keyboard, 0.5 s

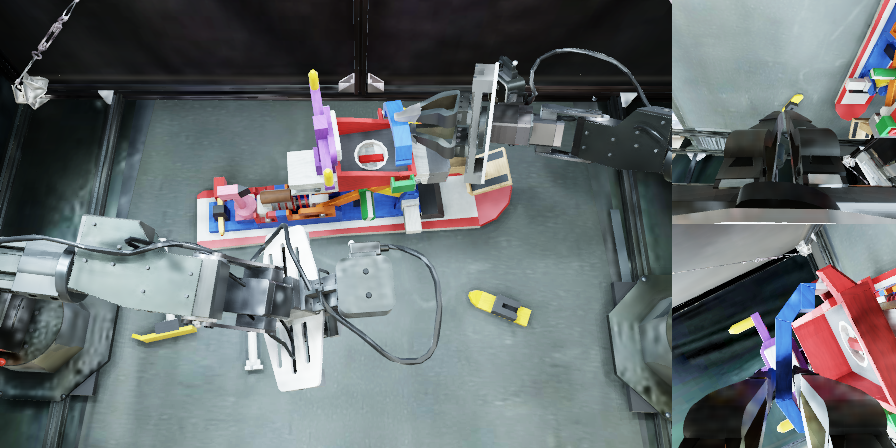R 60 605 356, -96 16 21, 5 90 -43, 10. L -24 607 115, 45 89 7, -12 -2 99, 0. Camera 849, -4 94 35, 100 4 0

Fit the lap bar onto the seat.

R> d1 f10 s10 i11 j1 x10
